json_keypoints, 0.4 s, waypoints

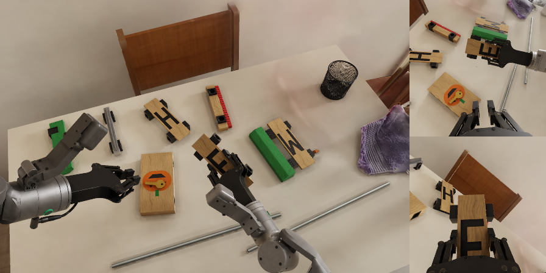R 445 -131 124, 99 12 -10, 16 -77 61, 46. L 409 67 251, 23 -74 -63, -89 -43 16, 14. Camera 121 20 811, 50 -18 -85, -33 -94 0
{"right": {"points": [326.6, -145.8, 135.9, 439.8, -105.8, 103.3, 450.3, -156.7, 143.8]}, "left": {"points": [380.4, 155.3, 327.0, 393.4, 59.6, 253.7, 423.7, 74.2, 248.1]}}

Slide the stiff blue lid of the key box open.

{"right": {"points": [320.6, -141.5, 133.7, 438.2, -117.6, 123.4, 440.6, -132.0, 137.1]}, "left": {"points": [387.1, 141.1, 344.7, 387.3, 44.8, 271.0, 418.8, 55.5, 264.9]}}
